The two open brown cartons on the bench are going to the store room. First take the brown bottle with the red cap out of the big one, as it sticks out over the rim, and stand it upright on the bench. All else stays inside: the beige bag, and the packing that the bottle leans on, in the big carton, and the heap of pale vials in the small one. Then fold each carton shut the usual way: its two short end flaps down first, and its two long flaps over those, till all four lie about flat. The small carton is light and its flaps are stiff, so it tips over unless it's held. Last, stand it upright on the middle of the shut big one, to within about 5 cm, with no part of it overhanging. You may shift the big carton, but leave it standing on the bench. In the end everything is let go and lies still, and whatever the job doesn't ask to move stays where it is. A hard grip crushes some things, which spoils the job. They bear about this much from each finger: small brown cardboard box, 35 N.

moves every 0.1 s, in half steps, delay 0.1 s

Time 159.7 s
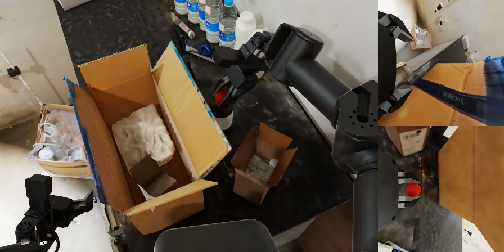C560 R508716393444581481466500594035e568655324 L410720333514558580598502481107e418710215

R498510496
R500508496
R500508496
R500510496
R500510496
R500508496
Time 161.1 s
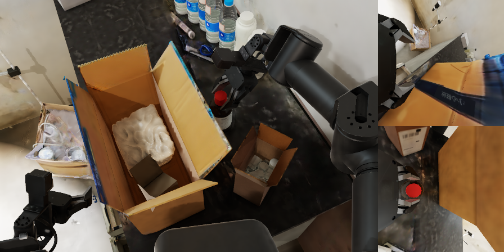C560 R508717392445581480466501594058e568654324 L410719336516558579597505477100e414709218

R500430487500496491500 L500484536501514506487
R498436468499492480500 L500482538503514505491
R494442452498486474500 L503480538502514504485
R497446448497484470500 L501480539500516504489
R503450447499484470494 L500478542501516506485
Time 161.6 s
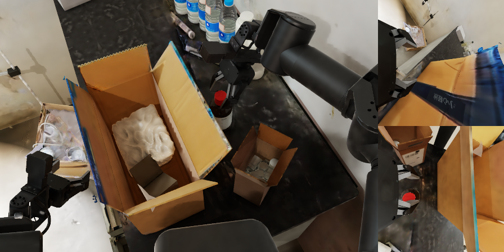C560 R507703384459588474461509591061e573643324 L411715345524559577593509464081e404706228

R505452446500484469494e503452496 L500480542501514506490
R511454446501482470487e504452494 L502480541500514504485
R512454447504482471490 L502478541502514504489
R522454449507482472486 L501478539502514504485
R524456448507482474491 L501480539500514504489
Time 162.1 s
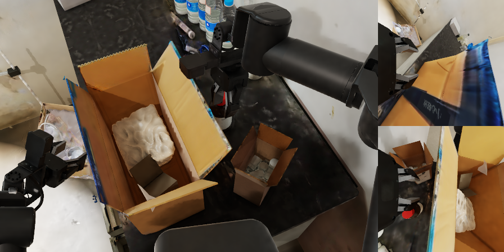C560 R510693369490595470451522584046e573631323 L411710355531560574587513453059e394700239

R530458448510484475485 L500478540502514504481
R529460446511482477489 L500476542501514502486
R527464451509484482493 L500480536498512501492
R525466450510484484489e516438472 L500478538501510502486
R527466445510484484490e516434468 L500478540501510502487
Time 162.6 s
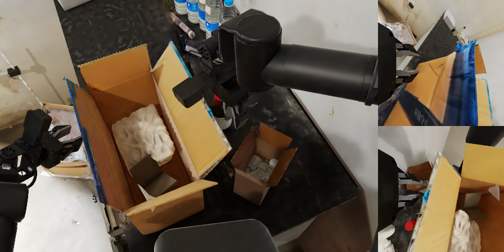C560 R516684355513596477443526578028e578618319 L411705365539561570580515442038e388694249

R526464452511486486494 L500480536501510502491
R522468449508486489492 L498478537501510502489
R521470443508484489493 L500480538500512500490
R518472436509480491489e517448461 L498476541500512500484
R512472434508480494493e514446460 L496476542501510502488
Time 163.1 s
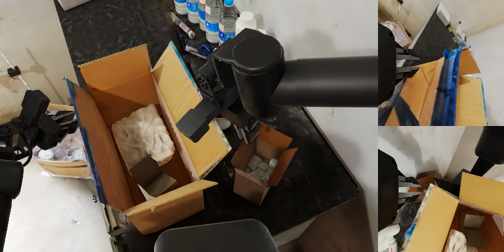C560 R522677340527595487435528571013e581607312 L412700374545561565574515434018e386688259

R511474450509484496500 L497480535503508501493
R504482449506484499500 L499480534501508502500
R499486438504480500500 L498480537501510502500
R490490434504476503492 L500474540501510502492
R484494435503474505492e505478478 L500476540501510502492
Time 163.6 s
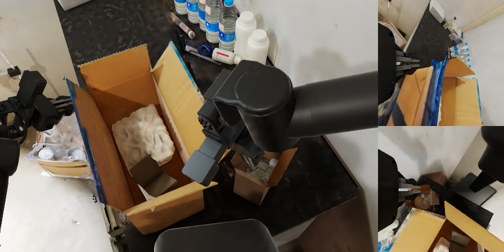C560 R523673325531595496424527560004e584599305 L411695383550561561568517428005e386682269

R475504439500474509500e502484486 L504474540501510502500
R468508442499474512500 L501476539500510504500
R461518448498474514500 L506474539500512504500
R458524451496472515500 L506474539500510504500
R454530456494472516500 L509472538502510508500
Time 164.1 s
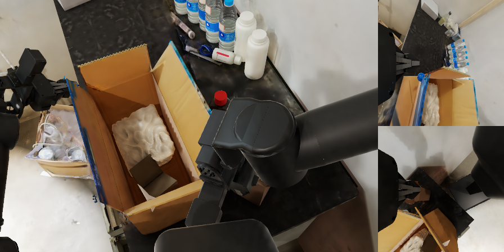C560 R515676310521598502410518540000e584597304 L412690393554563556559518422000e389676281

R451534459495474518500 L514472533500512509500
R451536464495476518500 L519472531499514512500
R450536466495476518500e484538535 L521472530500514513500
R453518490496480515500e486538531 L525470528500514513500
R454500511495486512500 L526472525500512513500
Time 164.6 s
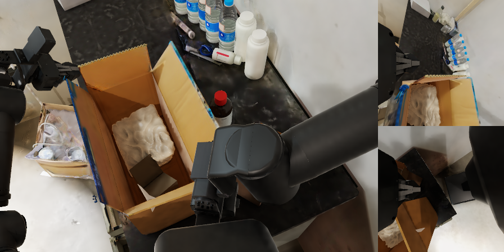C560 R502685301504600501402504517000e580603310 L416684400554569549548523415000e394669292

R463476538499496507500 L537470517497514517500
R473464549 L548466508497516521500
R474462557502502504500 L546468480498512514500
R472464561500504504500e492516511 L537476453496506506500
R470474561500506504500e487522515 L532488442495502507500
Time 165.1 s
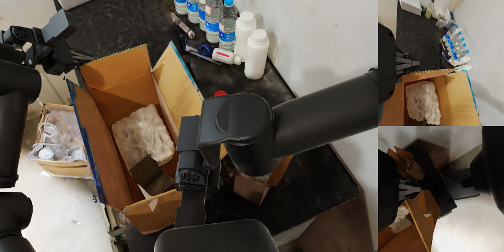C560 R494679312500600500401500514000e578607313 L426676400549577541535526410000e397663298

R468482562500506504500 L536494440495504507500
R470496561500506504500 L538504441493506508500
R469508564500506504500 L536514442491504509500
R473526560500506504500 L538526446489504510500
R475536554500508504500 L540536449489506510500e487496486
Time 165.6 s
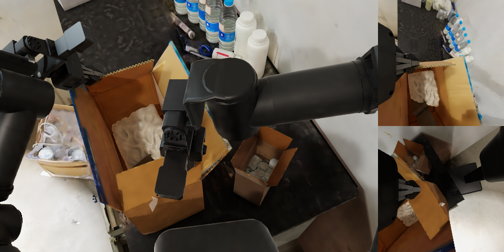C560 R486677327496600500402496518000e573612317 L434676385545582535531522408000e393664293

R481548543499508503500e482542522 L535548458489506510500e488496490
R484556535499506503500e485548520 L530552465490504512500
R487558520497504504500 L524552477490504512500
R492552511499504503500 L521552483491504509500
R497530504 L511532490495502504500
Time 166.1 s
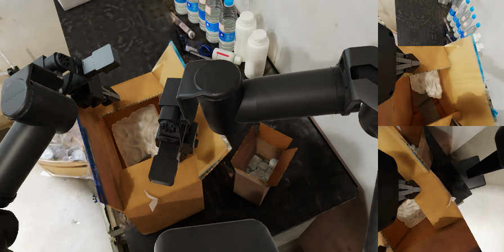C560 R482690337493600500403493523000e569620321 L442688377538589526526517405000e392665292

R500488500 L505492496
R500456500 L502460499
R499442503 L501446502e496458511
R498442505e507492497 L499446503e496456511
R500464504e506500499 L495466503
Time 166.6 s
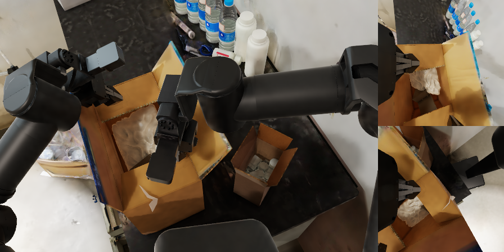C560 R482685336494600500403494523000e569620321 L443683376537590524525515404000e392662293

R497488504 L499488503
hold
hold
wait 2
R509486518 L496492491
R517474534 L492484484502502499500
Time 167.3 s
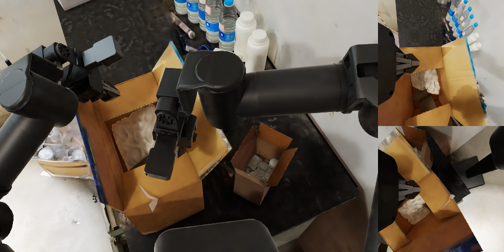C560 R482682337493600500403493523000e570620321 L443680376537590524525516405000e391659293

R522462549499502503500 L487476477
R522456554 L487474473504504498500
R520458550 L488478475
R521458548 L486474471502504499500e473476471
R523456551 L483468464504506498500e470472466
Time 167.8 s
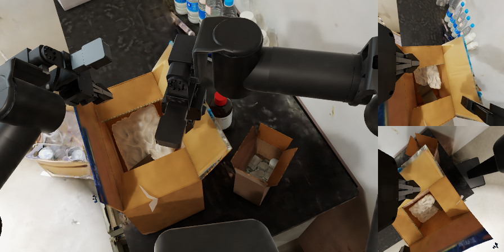C560 R487673349492600500403493523000e572619321 L440674370539589525523517404000e387657289

R521460548 L478464468506504499500
R523466547499502503500 L485472474
R525468548 L489478477502504499500
R533478553497502504500 L489478477
R536488551495502504500 L486478476503502501500e482480473
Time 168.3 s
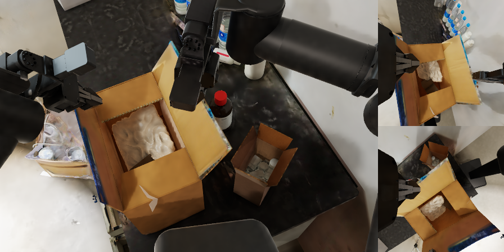C560 R494664361491600499403492524000e572619321 L436668362541588525520518404000e382653282

R539504552494504505500e499506503 L488480475504502500500e481478469
R539514552493504508500e497508504 L484480477
R532532547492504511500 L484484477503502501500
R519546540490506516500 L483482475
R502562521486506518500 L482488473500504500500
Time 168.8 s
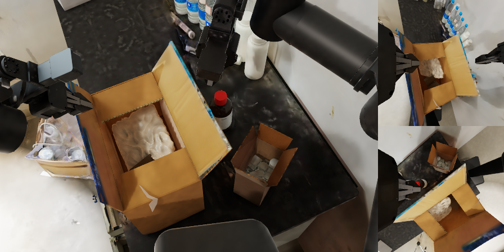C560 R503667374483598494405485527000e571624322 L433663356541587526519520404000e378649276

R488564508485506519500 L482494473
R481556498486506516500 L481498474
R479550493489506514500 L481498474
R464510486495502509500 L481504474
R453474481 L481512476e485488456
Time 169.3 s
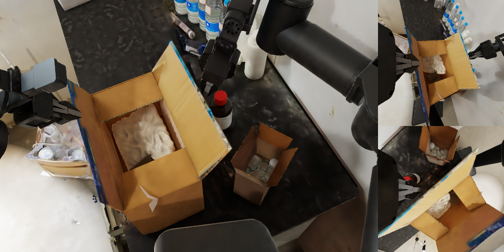C560 R499681375469594485409476534000e571633324 L428661349542587525517520403000e374648268

R439454476501496502500 L481514476e487488455
R439456474 L480512477
R458472483 L489508486
R455478482501494502500 L490514485502500499500
R443476479502494504500 L492518479
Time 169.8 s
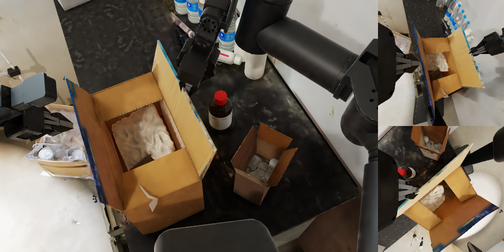C560 R487673371468594484409475533000e565630324 L424664344542587526517520404000e372645259

R429484472502494504500 L487522477
R431494472 L489524477499502498500
R433510472499496503500 L496528478500502496500
R433518472502494504500 L502530481
R441534475 L504532480500500496500
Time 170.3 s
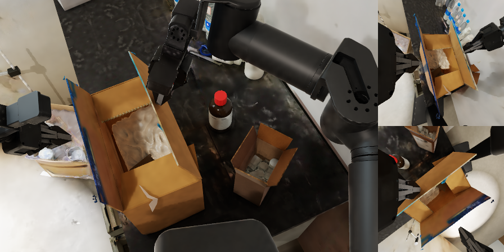C560 R471672365467593484408472529000e556629325 L422669339545585527517521404000e370643249

R447544477498496501500 L506530479
R457554481498494501500e471538505 L513538480499500494500
R463560484e479544503 L526544481502502490500
R473556486499498503500 L538522491501502493500
R481552489499496503500 L546498502
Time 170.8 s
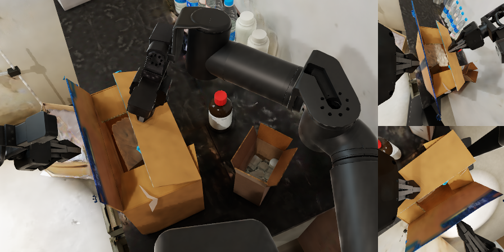C560 R459684361466593483408471526000e549635325 L427677336550582528518522404000e370641242

R502510499503496501500 L561484511504502494500
R518472509504496500500 L566480512507502492500
R531462527516488501500 L569492509507504492500
R534476539528482502500 L571502508507504492500
R534488543531482500500 L566518503505504491500
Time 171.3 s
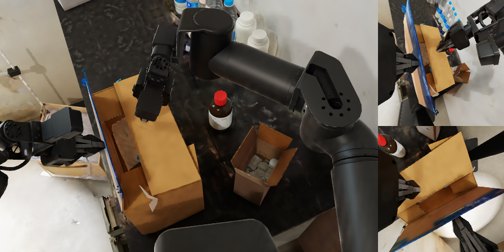C560 R462684363466593488407468516000e550636325 L441675338555578531519524405000e370644250

R535490541531482500500e521498501 L563530502505504491500
R534492539530480499500e521500501 L556546497504504489500
R533496535529478499500 L551552491505504488500
R533500535530478497500 L536554487504502489500
R536502538529478495500 L527554482502502490500
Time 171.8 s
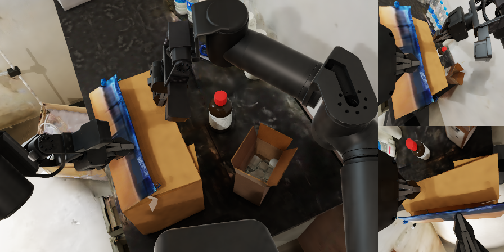C560 R471684374468594509406469488000e555634326 L456683340562570535520530407000e371648254

R537508535528476493500 L520514486501502493514
R538512533525476492500 L520474486500502496508
R541518529522474491500 L538458491505502493522
R543524528522474490500 L559464489510504488517
R547530524516472488500 L566478479509506487529
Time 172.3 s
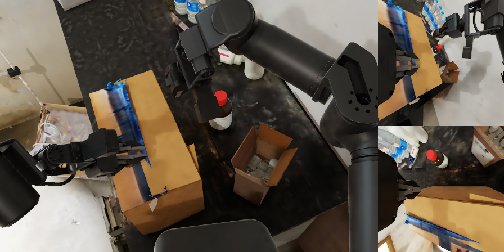C560 R481688382470592525410481460000e558632325 L463682337568564537521530407016e371649253

R547532519513470485500 L566482477511504486520
R551532518509470482500 L566492472509504487526e505526515
R553530512505470482500 L568500467507504488517e506534517
R557526508500472482500 L568506467506502486522
R560524504498474483500 L567508465507504488515
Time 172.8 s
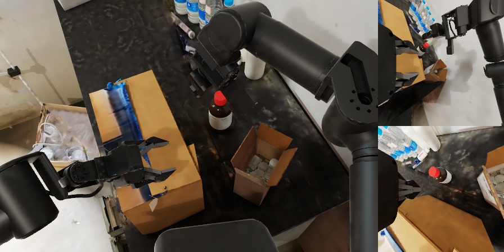C560 R495697387476594525424498435000e559631325 L480679332575551541524536410055e372654258

R560518500496476482500 L565510464507504488520
R564514495493478481500 L565514464507502488513
R568508494493482481500 L565518464505500487518
R568506489493484481500 L567520463505500487512
R568502485492486484500 L566522466505500487518
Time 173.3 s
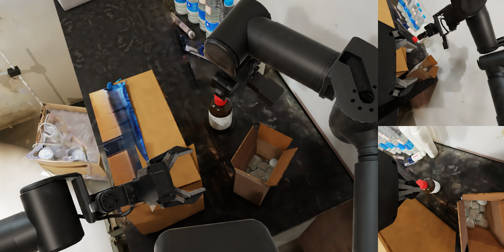C560 R511702386487598516439505421000e561627324 L496681324581539545528541413083e376664264

R569502482492488484500e520464490 L565524464503500488512
R570500479491490482500e519462489 L564528467502498486512
R572498478493490481500 L565530469503498483507
R567498474494492483500 L561538470500496482505
R565498469492494484500 L559542476498494483500
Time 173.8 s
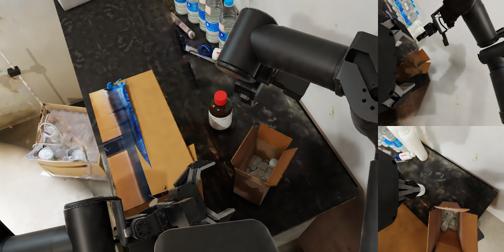C560 R528702381501600507449507414000e566620322 L512686318583525549537542417101e385681270

R562496468491494486500 L557548479498492481500
R562498468491496486500e519464484 L554550483497490479500e552574475
R563498465493496486500e514462482 L547562491494486478500e551570462
R565496464494496483500 L539566499492482475500
R557496466491498486500 L524572508490480476500
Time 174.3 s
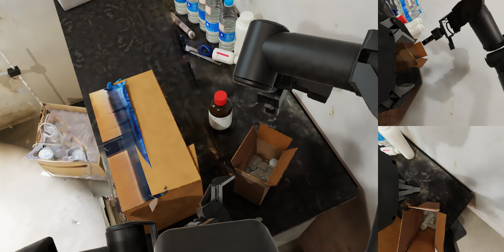C560 R544703372514599500454506412000e571614319 L525697317581508559553534422102e398698266

R551498468492498488500 L514574515489478477500
R529498482497498493500 L502570523488478479500
R510498493e491478491 L496566524488478479500
Re485478492 L496540515494486487500
R504494505 L495532512495490494500
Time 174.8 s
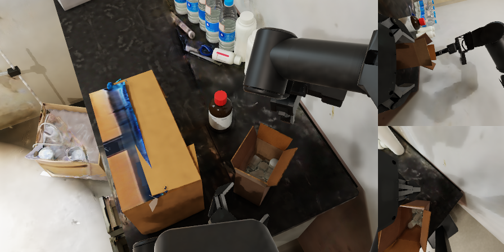C560 R552703366520598495455505411000e573610317 L527713322569499572572515432102e407708257

L491528518495488489500
L495524512497492493500e516514479
L494522510497492495500e516512479
L491520513496490491500
Re488486495 L493524512495490494500
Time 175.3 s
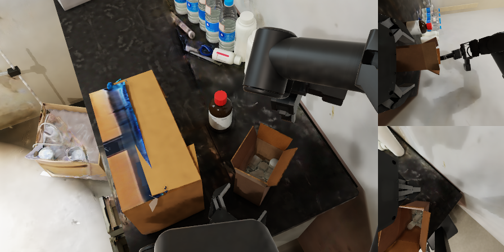C560 R552702367520598496455506411000e572609316 L526718325563496578578508438102e411711254

Re488486495 L495518512497492495500
R504496503 L495514509497494495500
L495514507498494496500
L495510504498496496500
L495510504498496496500
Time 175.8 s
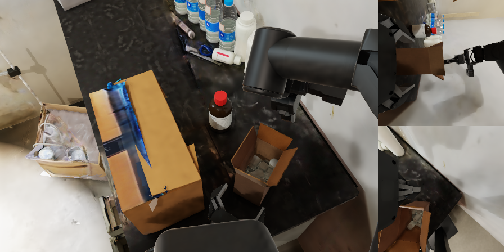C560 R552702367521598496455506411000e571608316 L525722327558495581582503442102e414713252

L496508506
L495510504496496497500
L495506504
hold
hold
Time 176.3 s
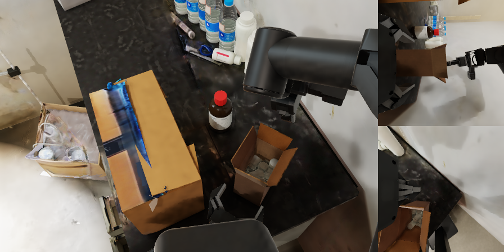C560 R552702367520598496455505411000e571608316 L524724329556495583583501444102e416714252

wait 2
R499504498 L506500513
R497508495 L512500525
R497508493498498501500 L518498533
R496510491 L518496538
R497510493496498500500 L518496533
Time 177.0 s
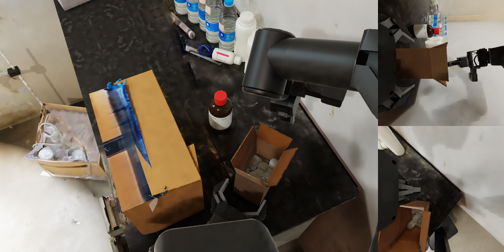C560 R552703366520598496456506410000e571608316 L527724333556496583583500444102e419715254

R497512493 L517498530
R497512493 L511500517502498499463
R497510493498498501500 L502498508502498499463
R497510493 L499498503500500500472
R497510493496498500500 L499498503501500502483
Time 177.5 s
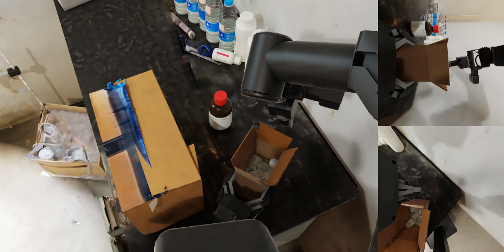C560 R551705365521598495457504410000e570608316 L530724338555495583583499445084e423716256

R487504477495498498500 L501498502501500502483
R479498466495496498500 L500498500500500500483
R472488460495492498500
R471478463497492495500
R468482462497488493500e464474491
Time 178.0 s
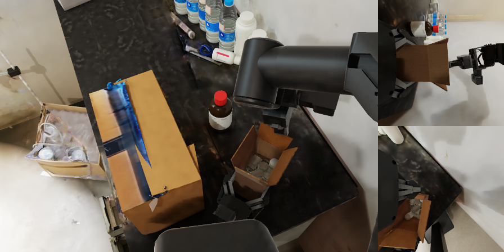C560 R547705358523597491460501408000e568607316 L530724338555495583583500445084e423716257

R466488457492486493500e458478491
R469502455490486489500
R467514451488486490500
R468532453487484491500
R475544457487486491500
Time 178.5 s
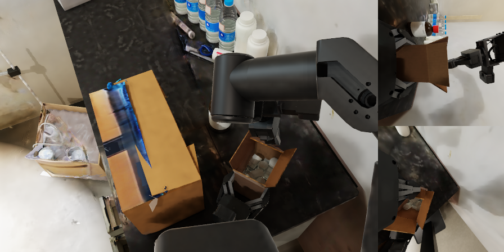C560 R540703350533594491472501404000e559604315 L530724338555495583584500445084e423715257

R482546467488488493500
R487544473486490494500
R482514469490488498500
R473488458495486503500
R469462459498482505500
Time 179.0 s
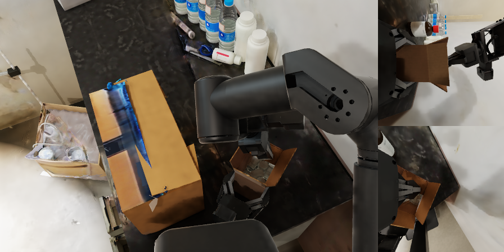C560 R536710343539591489483495402000e552607316 L530724338555495583583500445084e423715257

R466448467503480505500e512464479
R473454471502484504500e509470482
R471464467500482504500
R469464459500480504500
R467474451501478506500
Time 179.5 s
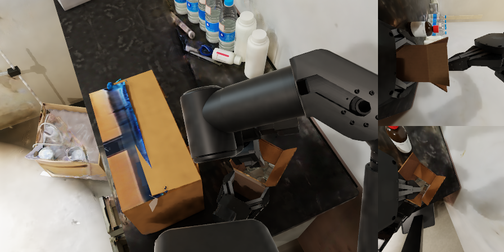C560 R528699334537593495499495400000e552599312 L530724338555495583584500445084e423715257

R467486451503476505500
R474510451502476504500
R476526451501476502500
R493540468500480500500
R505546487502482499500
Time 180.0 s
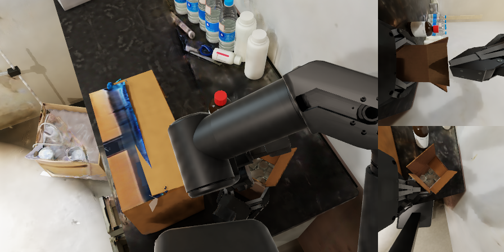C560 R521701322534594505520498402000e551596309 L530724338555495583584500445084e423715257

R518524509500488496500
R523498524499494494500
R528492535504496494500e522508509
R533494540505492491500e517508507
R532508538504492489500
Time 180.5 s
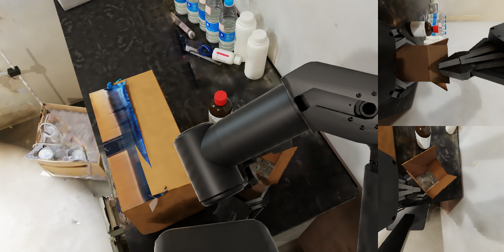C560 R525704327537592510529498404000e552598311 L530724338555495583584499445084e423716257

R534518537506492490500
R534524537506492490500
R534524537508492489500
R527528524506492490500 L500504500
R521532516506492490500
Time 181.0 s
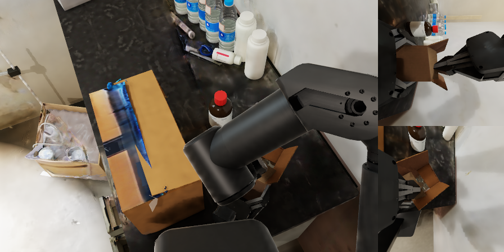C560 R532708336543589518537501407000e552601313 L530724338555495583584499445084e423716257

R509506509505496496500e500514509
R499482503e511496499
R495474503501500502500
R494474505
R495478504503498501500
